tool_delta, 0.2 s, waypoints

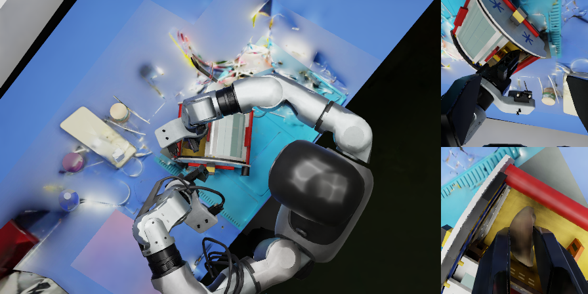R -72 1126 214, -13 96 -25, -38 19 91, 17. L -67 981 106, 11 91 40, -79 32 -52, 73. Camera 1206, 0 98 18, 100 0 0

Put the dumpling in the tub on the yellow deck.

R496502512500500500483 L500501500500501499501
